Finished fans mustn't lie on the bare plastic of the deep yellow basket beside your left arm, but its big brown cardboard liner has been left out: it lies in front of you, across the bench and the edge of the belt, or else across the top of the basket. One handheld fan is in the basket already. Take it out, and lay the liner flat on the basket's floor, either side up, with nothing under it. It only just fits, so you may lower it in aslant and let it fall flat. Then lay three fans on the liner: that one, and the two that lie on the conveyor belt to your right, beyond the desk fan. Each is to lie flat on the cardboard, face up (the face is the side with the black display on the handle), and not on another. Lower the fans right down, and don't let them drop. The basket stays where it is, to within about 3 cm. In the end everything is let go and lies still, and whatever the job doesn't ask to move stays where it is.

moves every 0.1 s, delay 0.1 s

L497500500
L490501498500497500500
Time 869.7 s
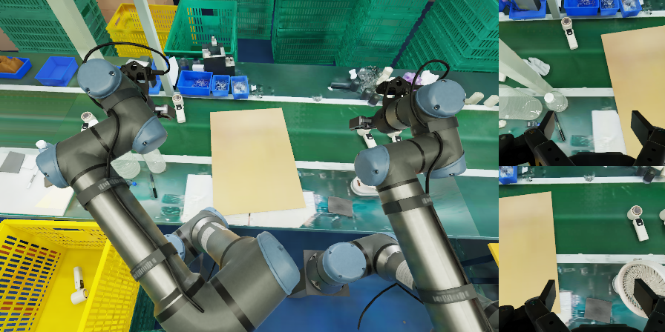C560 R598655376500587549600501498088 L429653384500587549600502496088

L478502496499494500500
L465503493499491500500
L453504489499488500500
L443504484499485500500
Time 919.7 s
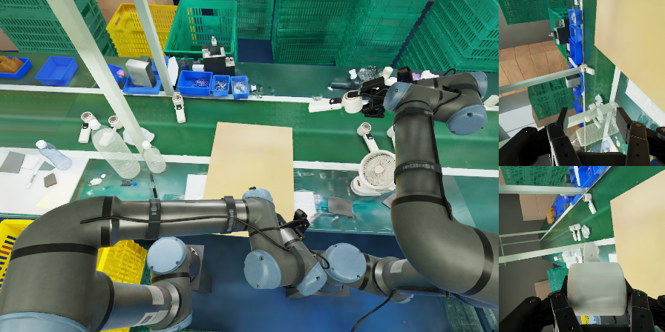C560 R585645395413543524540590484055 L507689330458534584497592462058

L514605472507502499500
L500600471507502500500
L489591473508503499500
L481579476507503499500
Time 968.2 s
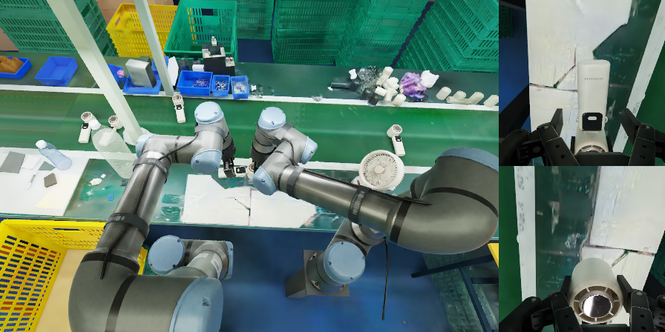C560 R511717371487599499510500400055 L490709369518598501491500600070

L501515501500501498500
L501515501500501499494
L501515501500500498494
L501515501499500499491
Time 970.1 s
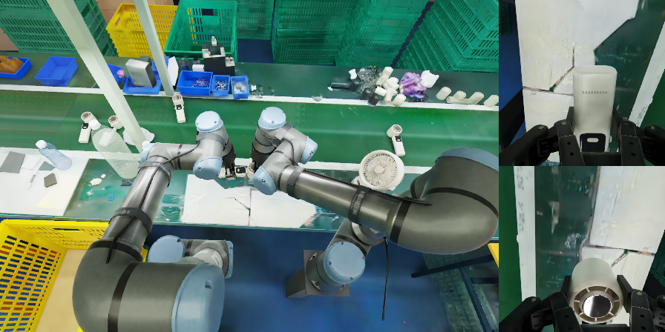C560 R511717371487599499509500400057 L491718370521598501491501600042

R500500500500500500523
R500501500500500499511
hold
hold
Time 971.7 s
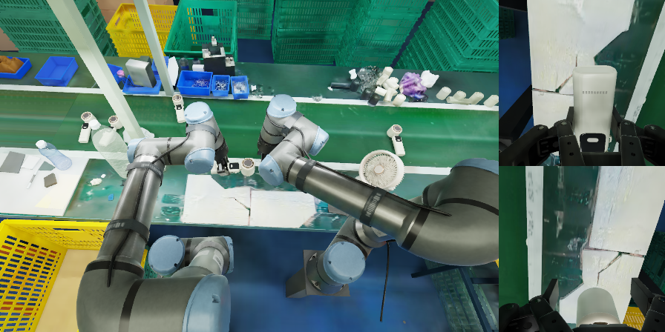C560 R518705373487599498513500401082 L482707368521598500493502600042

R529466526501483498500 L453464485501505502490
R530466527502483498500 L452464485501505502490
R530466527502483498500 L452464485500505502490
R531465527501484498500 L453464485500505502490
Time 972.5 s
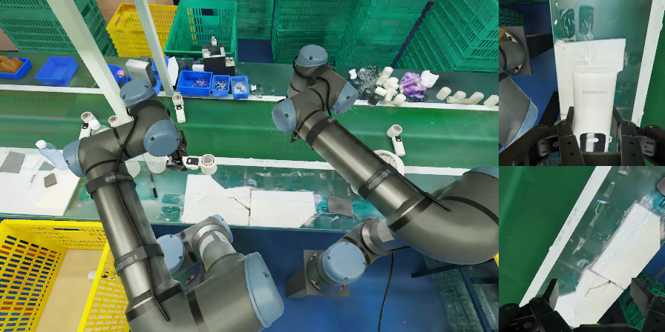C560 R540679391492600497552502415082 L448682358517599498506501600042

R530466526501483498505 L452464484501505502490
R526471523501486499505 L459469487500504501490
R522476519501488499500 L465474489500504501490
R513488511501493499500 L481486494
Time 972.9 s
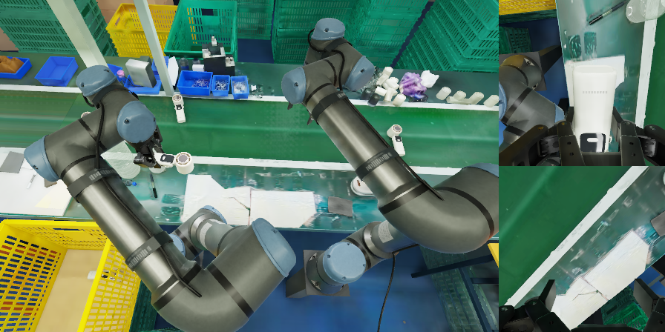C560 R550668400495600498568502427088 L432670353515599498512500599042

R506495505500497499500 L491493497
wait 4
R501501502
R505503509500498500500
R510505519500496500500
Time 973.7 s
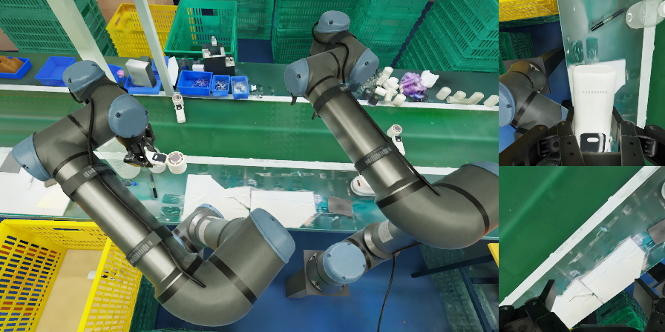C560 R553666402496600498571502430088 L428667352514599498513500599042

R516507530501494500500
R523510540501493500500
R531514548501492500500
R540518556501490500500
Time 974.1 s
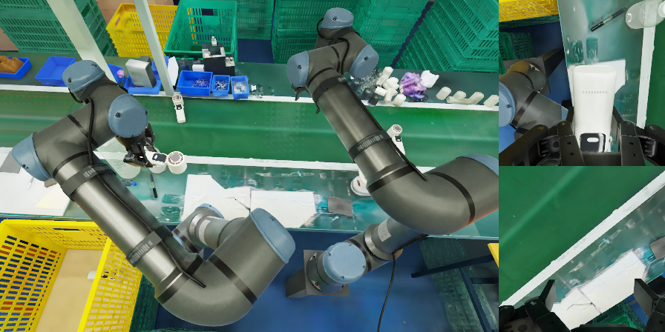C560 R559668413496600498576502435088 L428667352514599498513500599042

R549522560501489499500
R559527563502488499500
R569532564502487499500
R579538563501486499500
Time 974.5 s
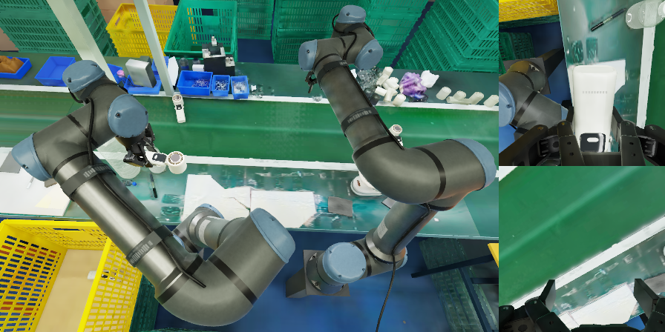C560 R578677434497600499584502446088 L428667352514599498513500599042

R589542560501486499500
R597546554501486499500
R603550547501486499500
R608554539500485499500
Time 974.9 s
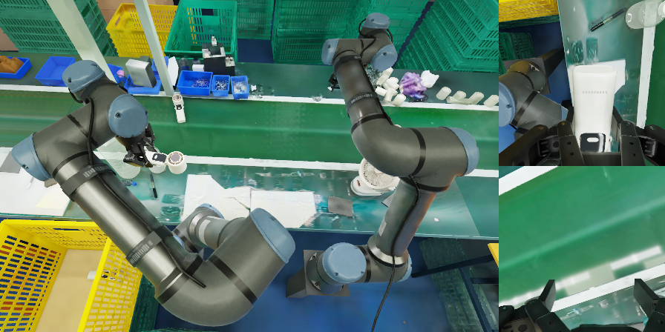C560 R616694455498600500593502464088 L428667352514599498513500599042

R610556529500486499500
R610556520500486499500
R608556511501487499500
R603555504500488499500
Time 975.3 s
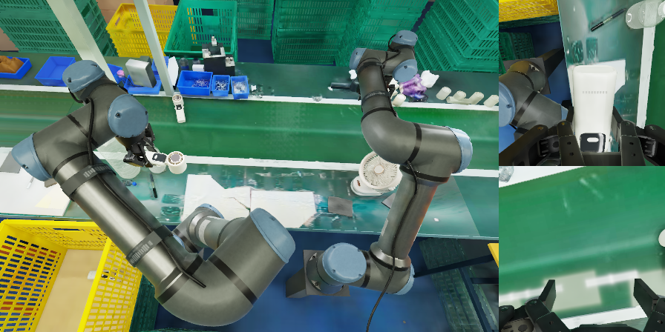C560 R651712462499600500598501479088 L428667352514599498513500599042

R595552497500489499500
R585548493500490499500
R573542489500492500500
R559535489500493500500
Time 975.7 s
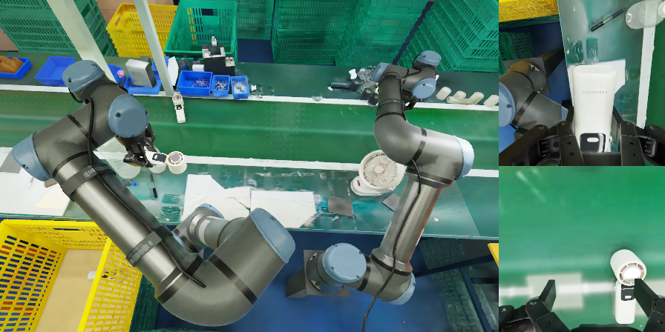C560 R684730460500600500600500493088 L428667352514599498513500599042

R543526490500495500500
R526517494500497499500
R512507497
R504502499
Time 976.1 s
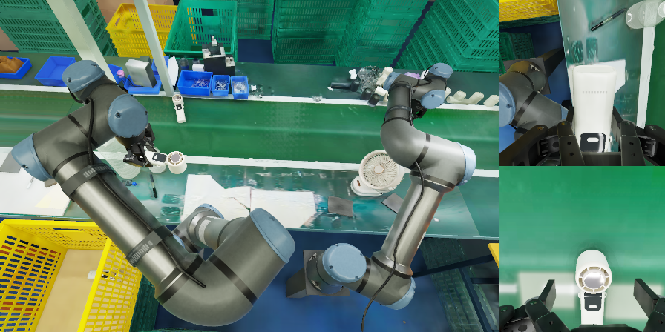C560 R698739456500600500600500498088 L428667352514599498513500599042

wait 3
L495501501
L481504502
L460508502499499500490
L438513499
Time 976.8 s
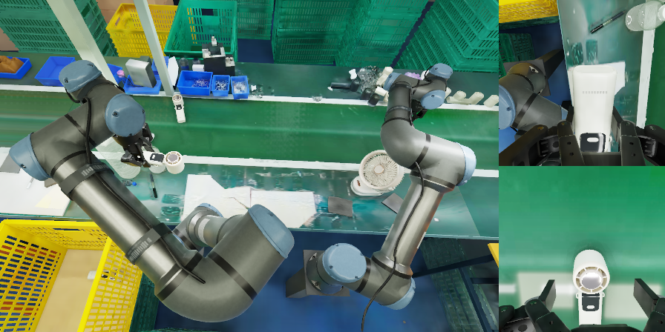C560 R699739456500600500600500498088 L424668353514599498513500599042

L419518492498498499490
L404523481498498499490
L394529466497497498490
L390534448497497497490
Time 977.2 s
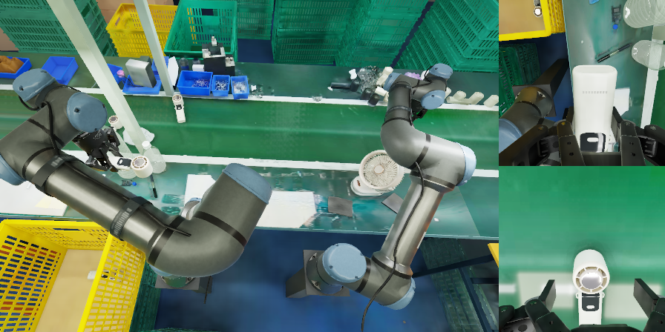C560 R699739456500600500600500498088 L395675350515599496511502599042

L391539430498497496490
L399543412499498495490
L412546398500498495490
L428548388501497494490
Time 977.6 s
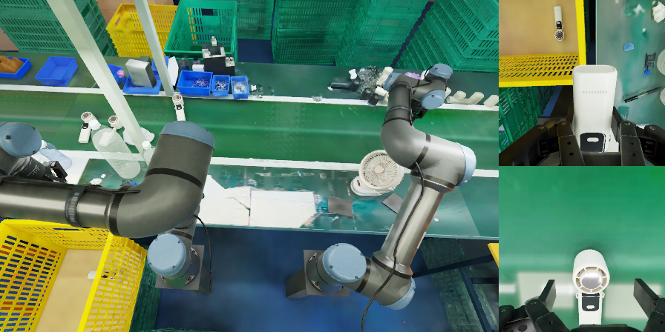C560 R699739456500600500600500498088 L355689325520598494508504600042

L446548386501497495490
L462546389502497495490
L478542399502498495490
L490536414503498495490
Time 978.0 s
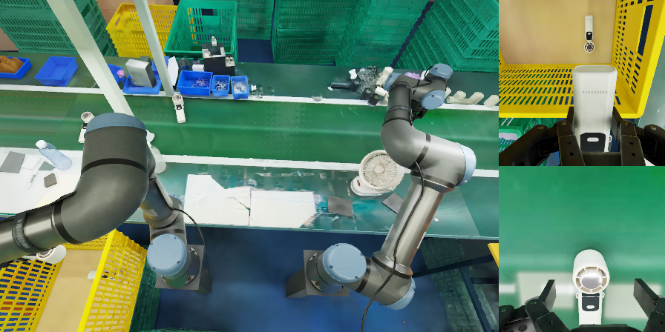C560 R699739456500600500600500498088 L335706286527596496504503600042

L496527434502499497490
L499517459
L500507483
L501502497
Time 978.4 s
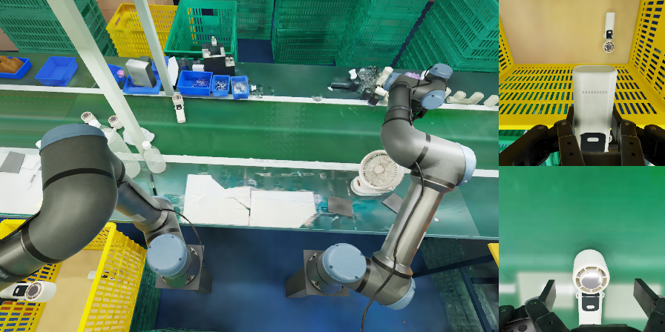C560 R699739456500600500600500498088 L332715264531595499503500600042

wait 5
L497505499
L490519495
L479540490
L471563487
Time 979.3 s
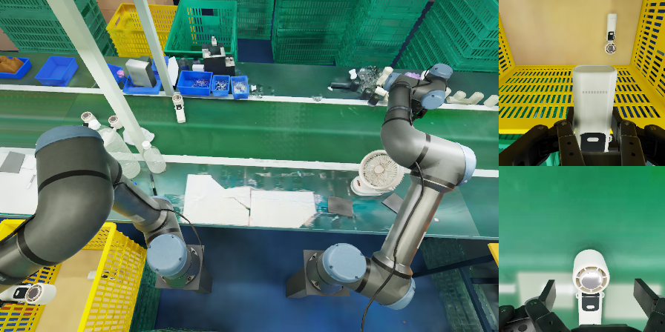C560 R699739456500600500600500498088 L330719263531595499503500600042

L467583486
L468600487
L472613490
L480622494
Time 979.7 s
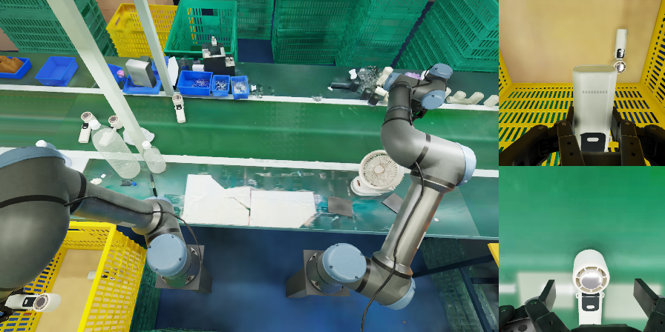C560 R699739456500600500600500498088 L318749258531595499503501600042

L489627500
L500626505
L509621510
L517610513
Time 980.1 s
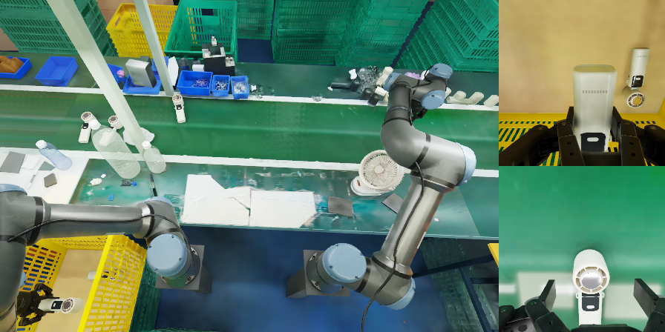C560 R699739456500600500600500498088 L315794258531595499503501600042

L521596515
L523580515
L520560512
L514537508
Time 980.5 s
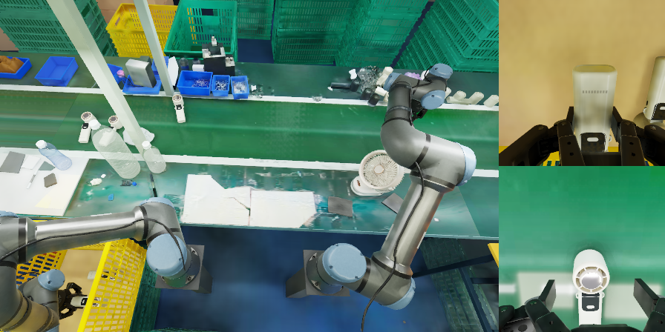C560 R699739456500600500600500498088 L322827262531595499503500600042

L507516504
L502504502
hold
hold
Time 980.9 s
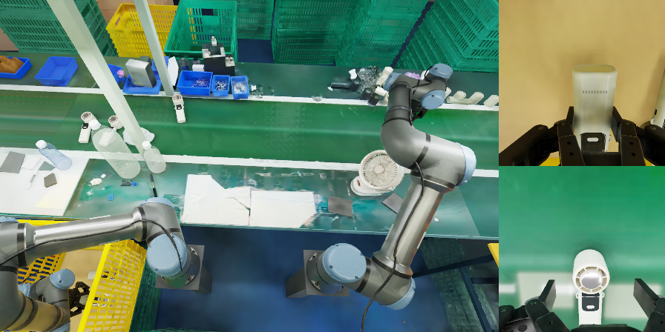C560 R699739456500600500600500498088 L325834264531595499503500600042

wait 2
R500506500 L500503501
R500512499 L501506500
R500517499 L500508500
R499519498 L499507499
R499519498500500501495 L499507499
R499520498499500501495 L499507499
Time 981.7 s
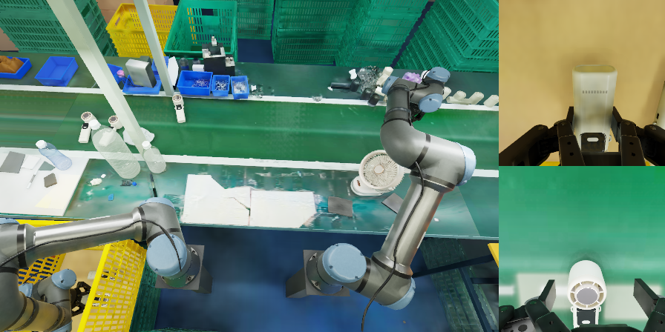C560 R699744455500600500600500498088 L325836264531595499503500600042

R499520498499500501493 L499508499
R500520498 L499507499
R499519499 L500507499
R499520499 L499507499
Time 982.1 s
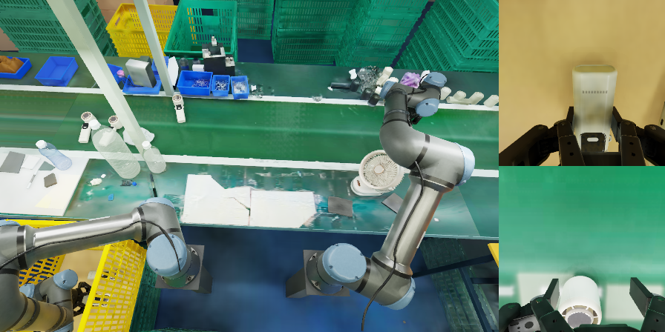C560 R699749455500600500600500498081 L325839264531595499503500600042

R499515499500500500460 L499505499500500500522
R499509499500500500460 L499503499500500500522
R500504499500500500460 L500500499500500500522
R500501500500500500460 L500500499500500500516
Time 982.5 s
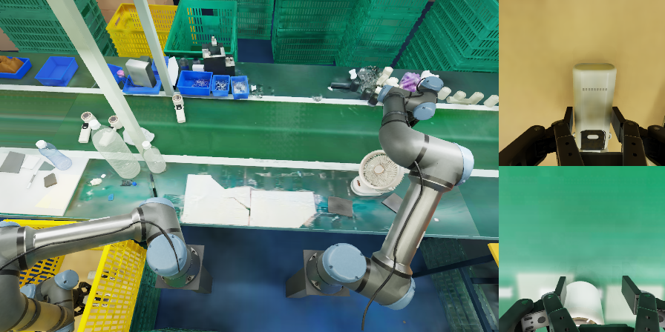C560 R699754455500600500600500498058 L325840264531595499503500600054

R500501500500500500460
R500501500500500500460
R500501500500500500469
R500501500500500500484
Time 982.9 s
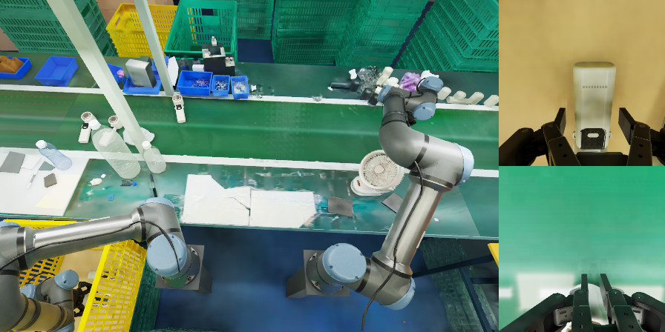C560 R699754455500600500600500498009 L325840264531595499503500600064

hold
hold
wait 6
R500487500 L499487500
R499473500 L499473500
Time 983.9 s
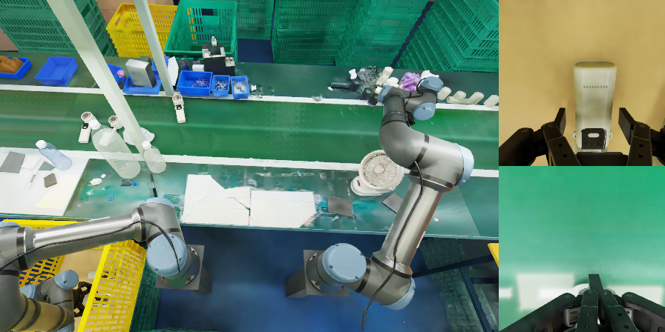C560 R699754454500600500600500498000 L325840264531595499503500600064

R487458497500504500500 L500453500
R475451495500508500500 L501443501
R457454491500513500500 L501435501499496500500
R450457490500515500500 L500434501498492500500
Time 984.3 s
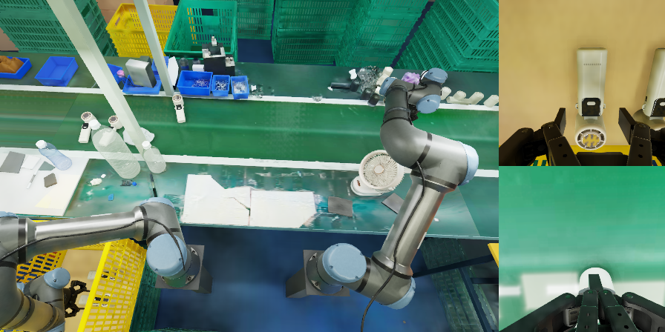C560 R693741453499600499600501492000 L325824264531595499503500600064

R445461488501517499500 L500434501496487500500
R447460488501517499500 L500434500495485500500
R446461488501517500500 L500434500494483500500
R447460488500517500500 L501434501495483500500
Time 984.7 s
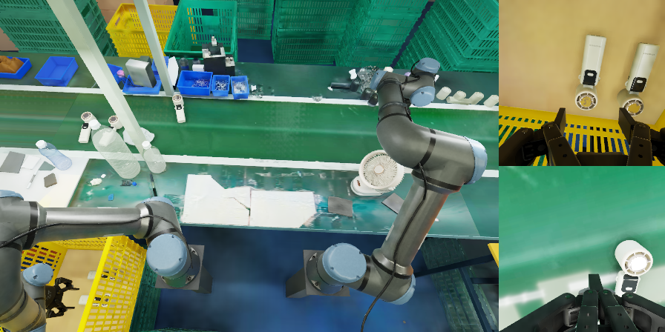C560 R674727449500600500596500471000 L324800264531595499487505599064

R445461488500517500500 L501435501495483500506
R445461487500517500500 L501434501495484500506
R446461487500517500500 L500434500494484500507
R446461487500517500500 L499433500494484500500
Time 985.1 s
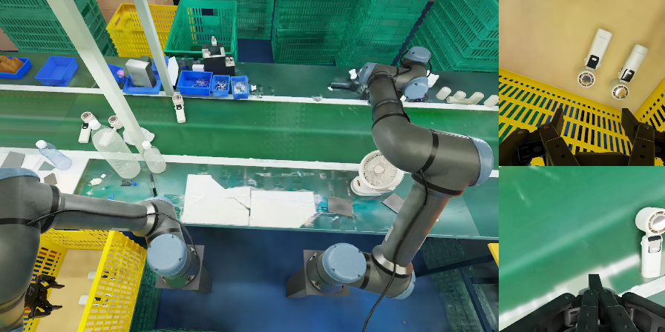C560 R655714446500600499587500451000 L325776264531595499467512594070

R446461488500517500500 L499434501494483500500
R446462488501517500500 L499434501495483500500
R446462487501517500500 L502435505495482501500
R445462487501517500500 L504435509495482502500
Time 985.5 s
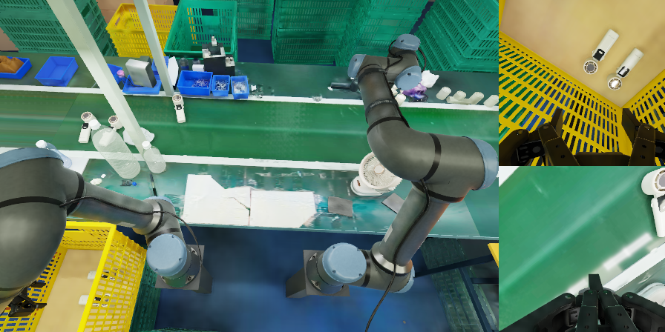C560 R635701442500600500575500433000 L325752264532595499448518583070

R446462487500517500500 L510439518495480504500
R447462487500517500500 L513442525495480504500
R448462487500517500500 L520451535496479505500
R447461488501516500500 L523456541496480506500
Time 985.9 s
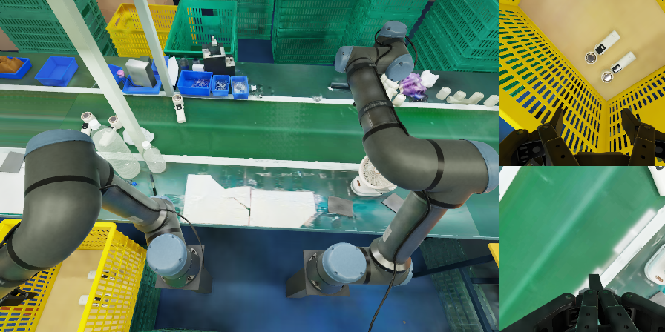C560 R616688438500600499559499419000 L329730270527596501428520567070

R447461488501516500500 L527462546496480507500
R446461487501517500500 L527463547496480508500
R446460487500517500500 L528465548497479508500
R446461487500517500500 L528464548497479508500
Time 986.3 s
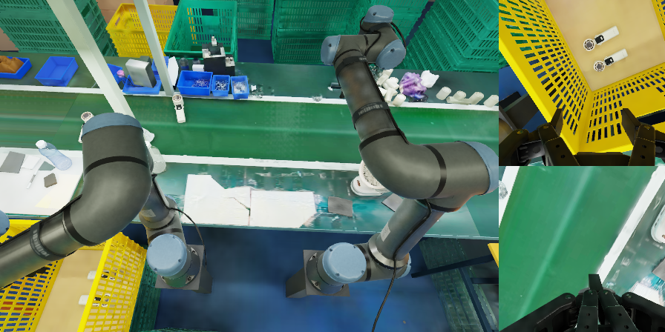C560 R597675434500600500540500408000 L339715285518598502412515545070

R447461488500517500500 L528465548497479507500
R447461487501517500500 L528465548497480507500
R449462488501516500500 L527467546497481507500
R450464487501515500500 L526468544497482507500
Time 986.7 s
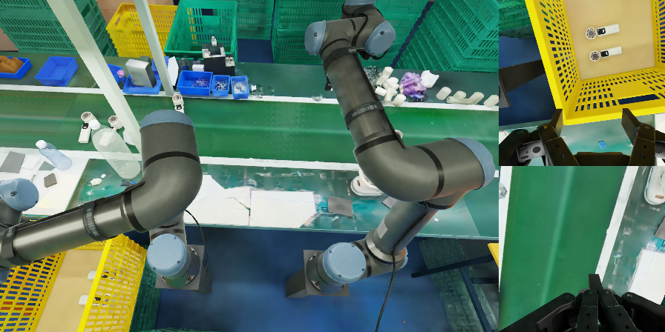C560 R578662431500600499520499402000 L349702302508600502402507520070

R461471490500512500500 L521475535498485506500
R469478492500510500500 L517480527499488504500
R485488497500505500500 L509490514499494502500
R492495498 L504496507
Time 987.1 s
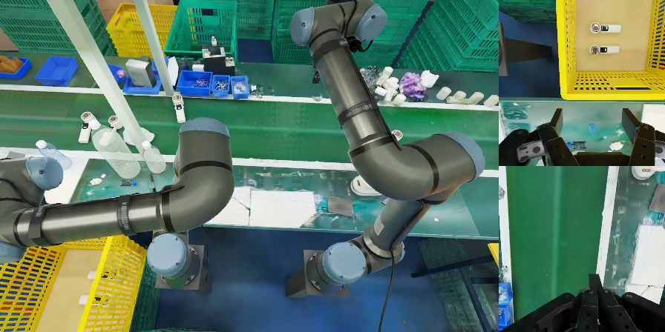C560 R564652428500600499505499400000 L357693313501600500400501502070

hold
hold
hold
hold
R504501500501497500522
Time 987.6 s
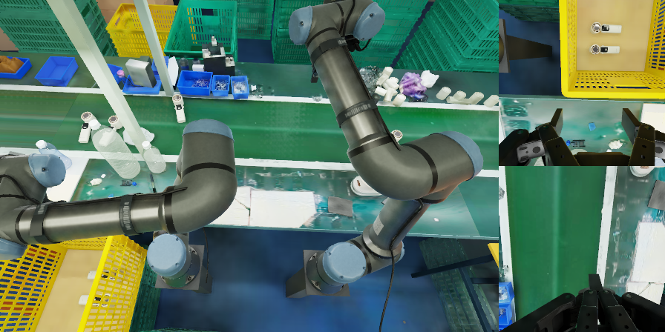C560 R563652428500600499504499400000 L357693314500600500400500501070

R508504501501495500522
R510505502500494500522
R509505502500494500532
R508505501500495500522
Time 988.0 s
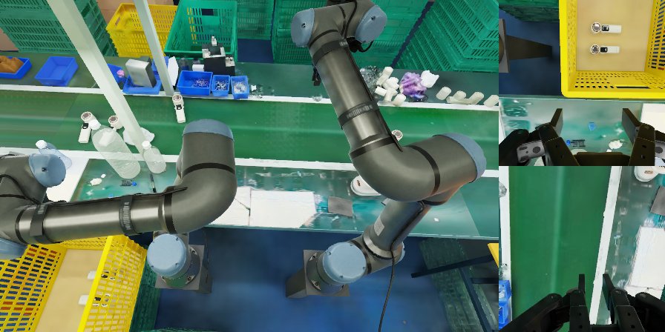C560 R565653428501600500510500400022 L357693314500600500400500501070

R508506501500495501521
R508504501500496501513
R506503501500496500523
R505503501500496500522
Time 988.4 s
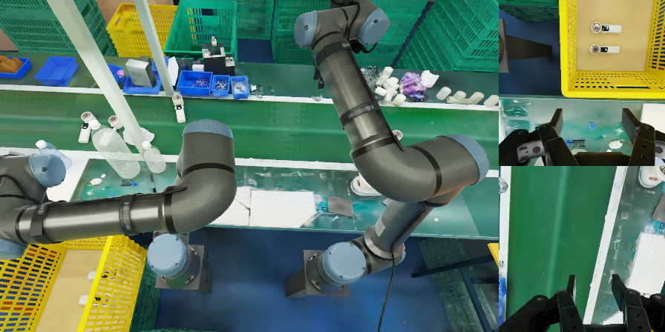C560 R568655428500600500516500401044 L357693314500600500400500501070

R506503501500497500521
R506503501500497500510
R505502501
R504502501500497500500
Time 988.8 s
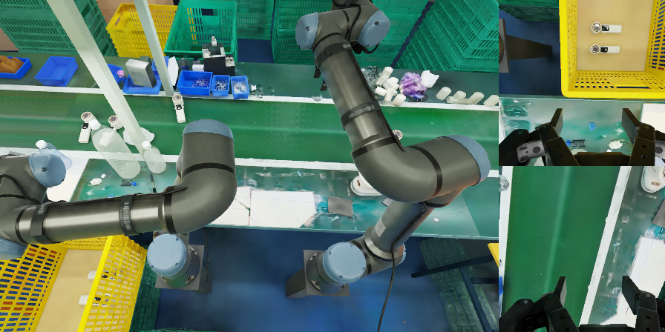C560 R570656429500600500520500402066 L357693314500600500400500501070

R503502500
R503502500500498500522
R503501500500499500522
R504501501500498500522
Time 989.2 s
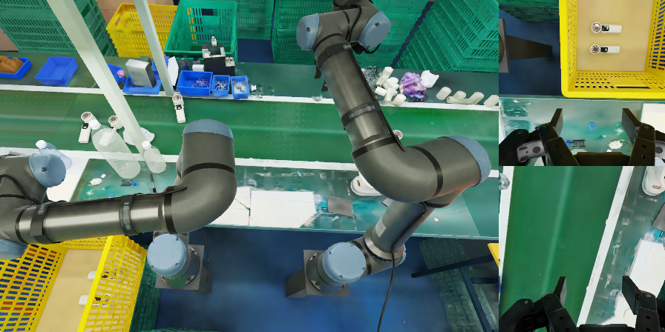C560 R571657429500600500522500403072 L357693314500600500400500501070

R503501500500498500510
R503502500
R503502500
R503501501500499500500
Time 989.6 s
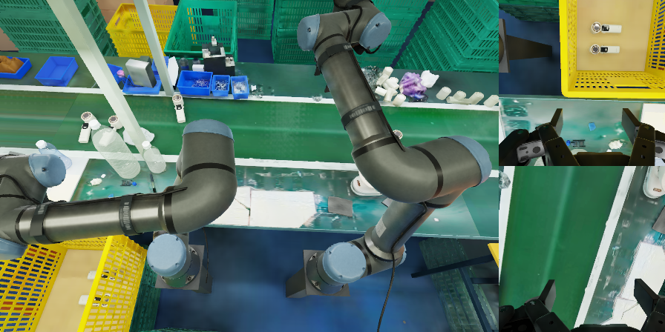C560 R572657429500600499524499403088 L357693314500600500400500501070

R503501501
R503501501500498500500
R503502501
R503502501500498500500
